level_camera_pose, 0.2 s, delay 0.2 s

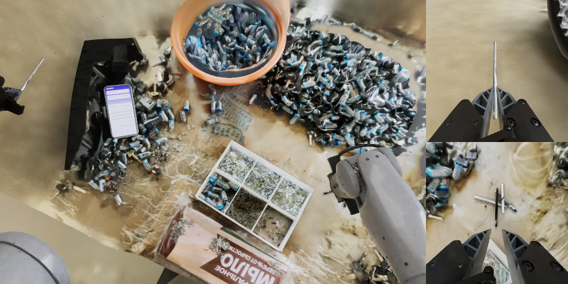R 319 888 151, 9 100 2, 29 -1 -96, 19. L -566 901 435, 11 78 62, 89 20 -41, 5. Camera 953, 0 95 30, 100 0 0
R580722288509600502529499404019 L359725359511578562589520459005

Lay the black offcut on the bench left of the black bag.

R580722288509600502529500404020 L357729361511577563589521459000
